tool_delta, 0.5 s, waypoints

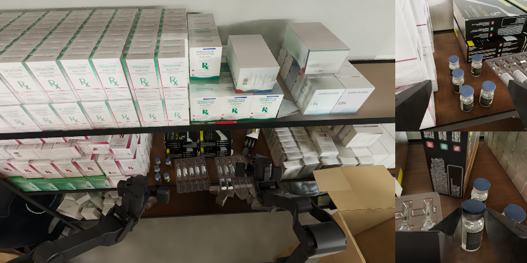R 259 784 490, 13 49 86, 99 -3 -14, 16. L -184 727 386, 14 38 92, 99 1 -15, 69. Camera 853, 0 75 66, 100 0 0

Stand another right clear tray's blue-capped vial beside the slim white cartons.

R497502512500509502486 L501500500500500500499
